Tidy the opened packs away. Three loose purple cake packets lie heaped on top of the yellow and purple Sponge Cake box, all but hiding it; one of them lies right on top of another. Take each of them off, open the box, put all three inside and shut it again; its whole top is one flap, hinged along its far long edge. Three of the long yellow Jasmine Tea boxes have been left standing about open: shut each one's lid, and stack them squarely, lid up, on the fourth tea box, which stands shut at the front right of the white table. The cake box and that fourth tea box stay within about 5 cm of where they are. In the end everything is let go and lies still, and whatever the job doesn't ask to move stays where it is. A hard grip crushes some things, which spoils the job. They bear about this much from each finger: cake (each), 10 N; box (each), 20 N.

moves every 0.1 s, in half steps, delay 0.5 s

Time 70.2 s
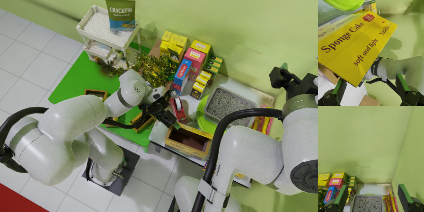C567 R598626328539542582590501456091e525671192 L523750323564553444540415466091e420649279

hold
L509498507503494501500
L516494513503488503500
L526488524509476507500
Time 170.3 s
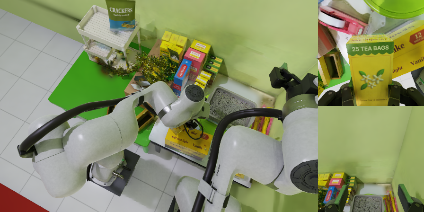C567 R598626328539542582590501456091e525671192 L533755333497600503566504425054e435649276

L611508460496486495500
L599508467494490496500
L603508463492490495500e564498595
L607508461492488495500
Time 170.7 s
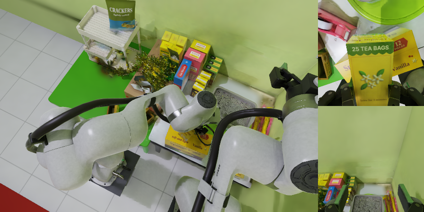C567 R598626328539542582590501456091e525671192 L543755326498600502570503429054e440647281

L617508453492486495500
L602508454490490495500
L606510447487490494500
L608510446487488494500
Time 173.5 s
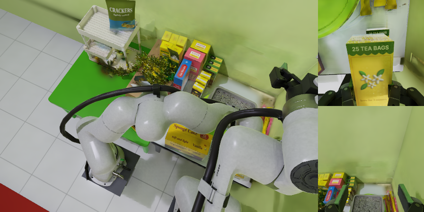C567 R598626328539542582590501456091e525671192 L609782289499600502590502456054e498677317

L524530495495498498500
L525530493494498496500
L525532493494498496500
L527528492494498496500
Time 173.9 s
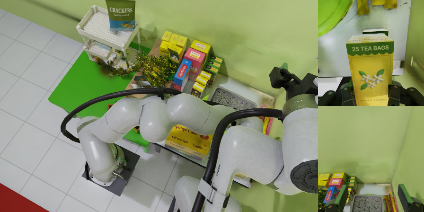C567 R598626328539542582590501456091e525671192 L610786289498600502590502457054e501680317

L527522492493500494500
L527518492493500494500
L527514492493498494500
L525514493493498494500
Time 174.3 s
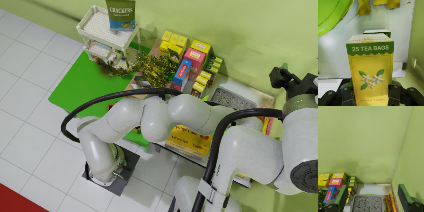C567 R598626328539542582590501456091e525671192 L609789289497600502590504457054e502681317

L525514493493498494500
L521514494494498496500
L516510496
L510506498
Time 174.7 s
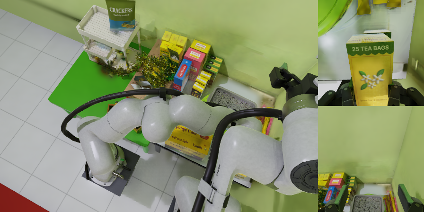C567 R598626328539542582590501456091e525671192 L609790289497600502590504457054e502682318

L504504499
L501502497
L499502496
L497502497
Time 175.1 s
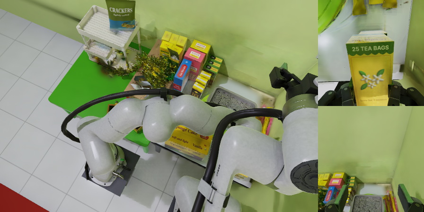C567 R598626328539542582590501456091e525671192 L612791289499600500590501457054e503683318

L497502497
L497502497
L497502497
L497502497
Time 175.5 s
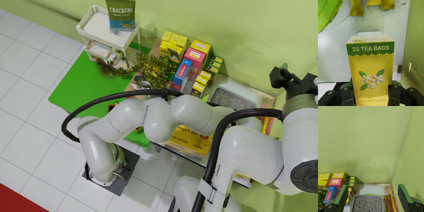C567 R598626328539542582590501456091e525671192 L613792288500600500591500458054e503684318

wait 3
L497500499500502500526
L497500499500502500526
L497500499500502500522
L499496503500500500512
L500492506
L500490506
L500490506
L500490506
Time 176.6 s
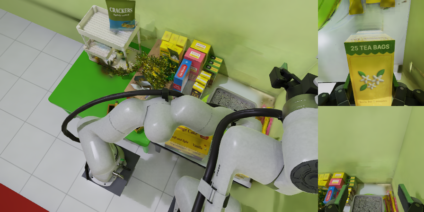C567 R598626328539542582590501456091e525671192 L613793288499600499590500457073e504685318

L498492507
L498494505
L497496503
L496498500
L496478500
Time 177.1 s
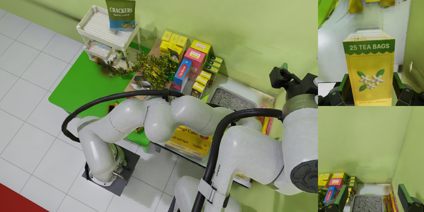C567 R598626328539542582590501456091e525671192 L613793288500600499590500457080e504685318

L495456498
L494428500
L490408502
L485410501
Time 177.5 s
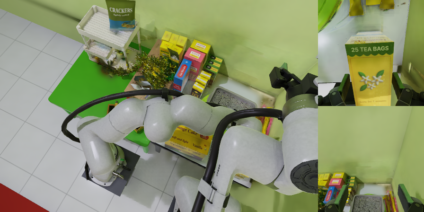C567 R598626328539542582590501456091e525671192 L613792288500600499591500458080e503684318

L471416513500500504511
L455424523500500504511
L442432533498498507508
L426438541498498507500
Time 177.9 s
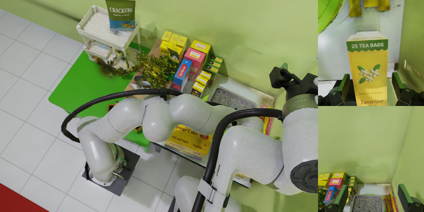C567 R598626328539542582590501456091e525671192 L614784288502600500590498457080e501681318

L415440545498498507500
L409442548
L421458534
L421458534501498504500
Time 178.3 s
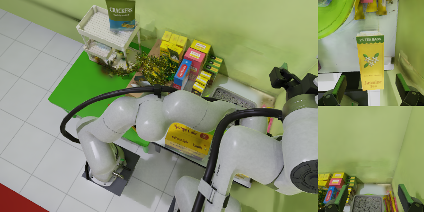C567 R598626328539542582590501456091e525671192 L612771291502600500590498457091e496675318

L420458533
L416452538501498504500
L431460533
L428460536503496501500
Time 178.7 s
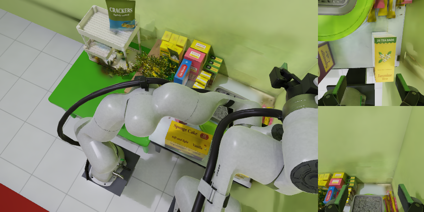C567 R598626328539542582590501456091e525671192 L604762298501600499591498458091e488667319

L424460536
L417456540503496501500
L429464533
L428462536506496500500
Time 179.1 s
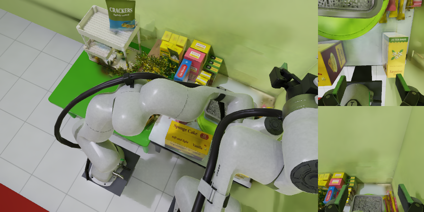C567 R598626328539542582590501456091e525671192 L595756304501600500591499459091e479660318

L424464536506496498500
L417460540506496498500
L430468535506498498500
L429468538507496497500
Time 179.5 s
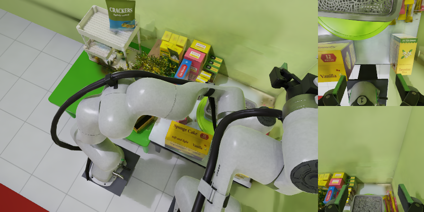C567 R598626328539542582590501456091e525671192 L588750309500600500592500460091e471654315

L425468539509496496500
L418466544509496496500
L431472537507496495500
L430468540507496495500
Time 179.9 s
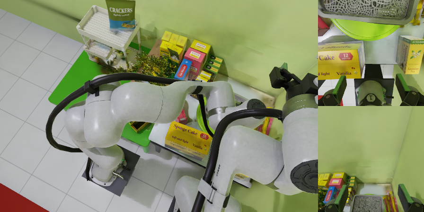C567 R598626328539542582590501456091e525671192 L579745315500600502592501461091e462650308

L426468541509496495500
L419466546509496495500
L434472534507496495500
R489510504496496500460 L430470535507496495500
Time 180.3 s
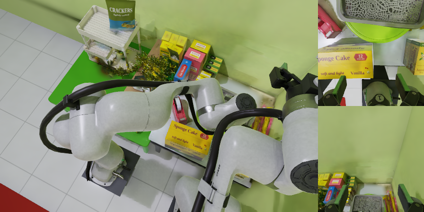C567 R598626328539542582590501456091e525671192 L570740321501600506593502463091e453647298

R480520510493492498460 L427468534507496495500
R469530514489488500460 L419466540507496495500
R471530513491488499460 L433472528503496497500
R457544521487482499460 L429472527504496499500
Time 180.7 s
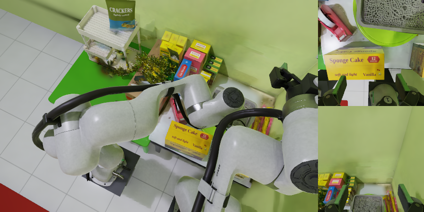C567 R598626328539542582590501456091e525671192 L559735329502599511593502464091e444646288

R444558526482476498460 L426472526504496499500
R430572531480470497460 L420468533506496498500
R441560525484474498460 L436474522
R439562525484472498468 L433474521503496497500
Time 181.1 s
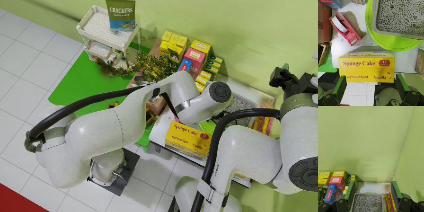C567 R596628329538545581591500458061e525671191 L550731336504599516594501466091e437648280

R436566524482472498477 L429472523503496497500
R427572528478468498486 L423470529503496497500
R438560524482472498500 L436476522
R437562526482472498500 L432474524503498497500
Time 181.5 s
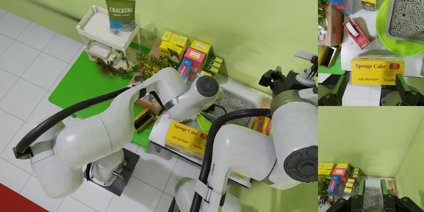C567 R590634332532550580594497465028e528671191 L542727341504598519595502468091e431649274

R436566529480470497500 L429474527506498498500
R430574531478468498500 L421470534506496498500e453524471
R442560527482474498500 L432476528506496500500e462520478
R440560529482472498500 L428474530507496502500
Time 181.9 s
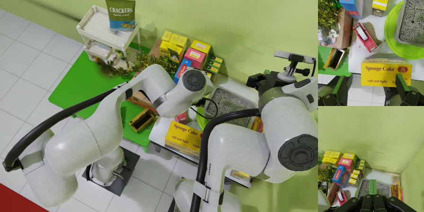C567 R582643335523557579597494476000e531671189 L532722347506597523596501470091e426652269

R438562528480470497500 L426474530507496502500
R430570531478468498500 L419472535507496502500
R442556527482474498500 L433478528506498500500
R440558529482472498500 L430476529507496502500
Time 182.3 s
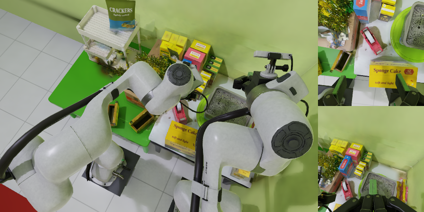C567 R573653339513565575599492489000e536669189 L522717353508596526596500473091e420655264

R438562528480470499500 L424476531507494502500
R430570529478468498500 L415470537510494503500
R441556525482474498500 L430476529507494502500
R439558525482472498500 L428476530507494502500
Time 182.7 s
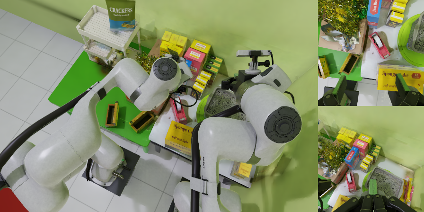C567 R565661343506572569600491501000e540667191 L512713359508595530597500475091e416658260

R436562524482470498500 L424476531507494502500
R430568525480468497500 L414474537510494503500
R442556522484472498500 L430480529507494502500
R439558521483472496500 L432482524505494502500
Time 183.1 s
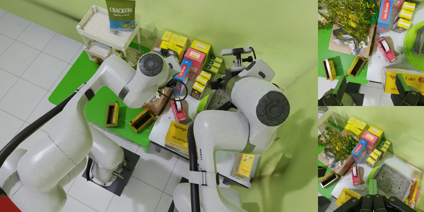C567 R557669347498578562599491513000e544664195 L503709364508594534597500477091e413662256

R435562521483468496500 L436482522505494502500e484518487
R429568521481466496500 L433480526505494502500e485516489
R440554517486472497500 L447486518505496502500
R440558517485470495500 L445486519505494502500
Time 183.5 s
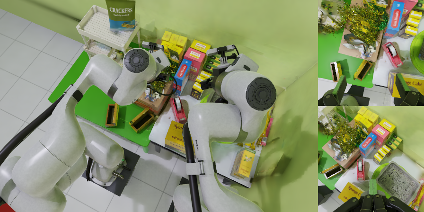C567 R549678350492583555596492525000e547660199 L493705370507592539598500480091e411665253

R437560515485468495500 L441486520505494502500
R429566516485464493500 L433482526507492502500
R443550513488470496500 L448486520505494502500
R442554511487468494500 L446486521505494502500
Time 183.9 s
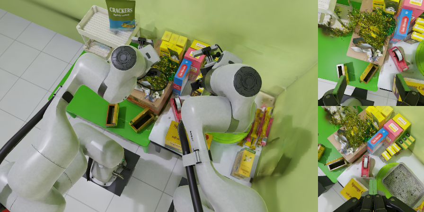C567 R541687353488588547592493538000e550656204 L484701373507590542599500483091e410667250

R439556513489466494500 L443484524505494502500
R432558513489464494500 L437482526507494502500
R426564513488460492500 L430480531509492501500
R422568515488458492500 L429478532509492501500
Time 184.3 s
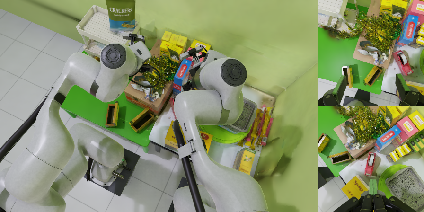C567 R533695355485591539586493550000e552653210 L477699377506589546599501487091e409669248

R427564517490460491500 L434480529509492501500
R427564517490458491500 L435478531511492500500
R426562520492456490500 L434476534511492500500e495510493
R432554519495460491500 L441480531511492500500e494508496
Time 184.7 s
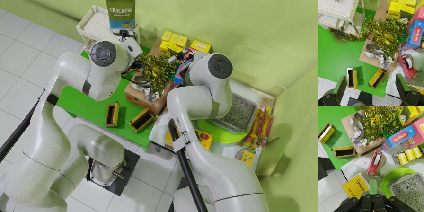C567 R525704356483594530578494562000e553651217 L468696380504588548599501490091e409671246

R431556520496458491500 L437480531511492500500
R428560519498456490500 L435478531511492500500
R436550518499460492500 L442480528509494501500
R436556518498458490500 L439480530511492500500
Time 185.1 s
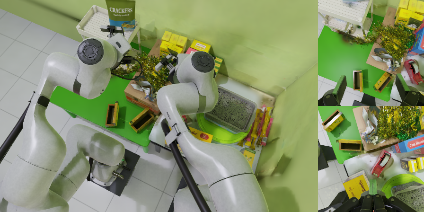C567 R516715356483596520565495576000e552648224 L458693383501585552600502495091e410673244

R434558517499454487500 L436476533511492502500
R443550518500460489500 L445480530509492501500
R438554517499458487500 L442480528509492501500
R436558518499456487500 L441476531509492501500
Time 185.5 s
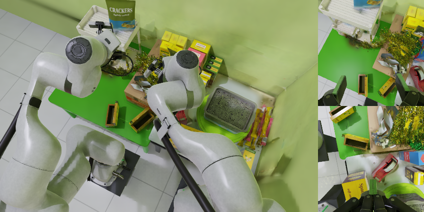C567 R507724356485598513549496587000e551646232 L449690387499583556600501499091e410674243

R445550519502460489500 L447478529509494501500
R439556519501458487500 L445476530509494501500
R436562518501456487500 L441474531509492501500
R443554518500460489500 L449474528507494502500
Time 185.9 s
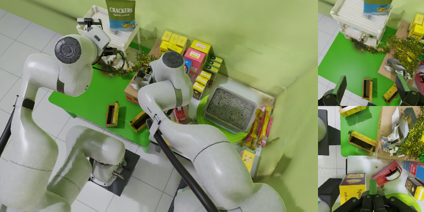C567 R501731356487599508534497594000e549645239 L442688390497581559600501503091e411675242

R439560519500458489500 L447474529507492502500
R439566521500456489500 L445472530507492502500
R443560520501460491500 L451476529507494502500
R443568520502456493500 L450476532507494502500
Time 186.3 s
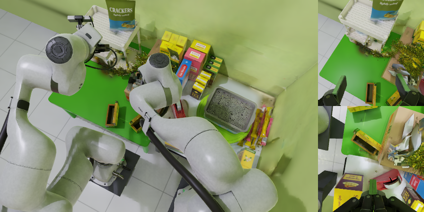C567 R493739357491600504516497599000e546645247 L434685393496578562600501506091e412675241

R444574521502454493500 L448476533507494502500
R452566520504458494500 L455478532505494502500
R452574520505458496500 L456480532503494503500
R452580520503454497500 L456480532503494503500
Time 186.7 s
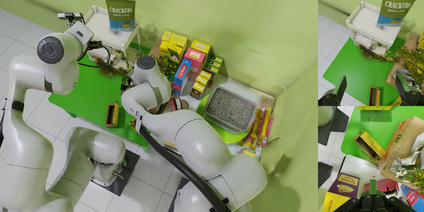C567 R486748357496600500498500600000e542646255 L427683395493576565600500510091e413676241

R458570518504458499500 L463482531503494503500
R460576519504458499500 L466484528503494501500
R461582521504456500500 L469484527
R465572520504460500500 L475486524
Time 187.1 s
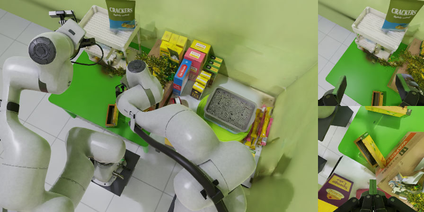C567 R480758358499600499479501598000e538647264 L421681397492573568599500512091e413675240

R464570518504462500500 L477486524
R466562517504464500500 L479488523501496504500
R468554517506466500500 L479488523
R472546515506470500500 L481490522e494484517
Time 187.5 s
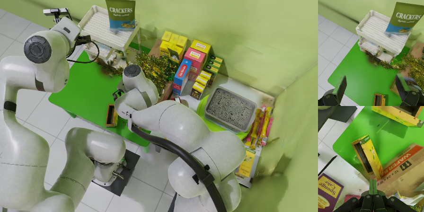C567 R476771360500600498460502591000e534650272 L416679398491572569599499514091e414674241

R475538512504474500500 L483490522e494484517
R476530511504478500500 L484490521
R476524511505480502500 L489490521
R478522510505482502500 L489490521
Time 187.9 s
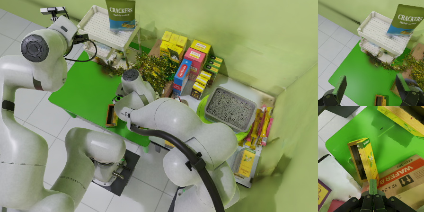C567 R474780361501600498448502585000e532653278 L415678399490572569599499515091e414674241

R478522509505484502500 L491490521
R479522508504484500500 L491490521
R479520508504484500500 L491490521502498499500
R482514509504486500500 L491490521
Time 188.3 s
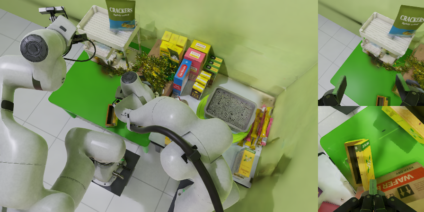C567 R472785362501600498440502580000e530655282 L413678399489571569599500516091e414674242

R482510509505488502500 L494492519
R484504508505490502500 L499494513
R485502506505492502500 L504496509
R487502505504492500500 L503498503
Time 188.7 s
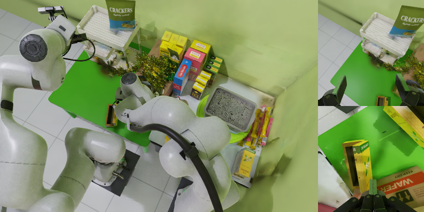C567 R471789362501600498436502577000e529657284 L412678400489571569599500516091e414673242

R487502505504492500500
R488504502504494500500
R490504502 L500500496
R494502500 L500500496
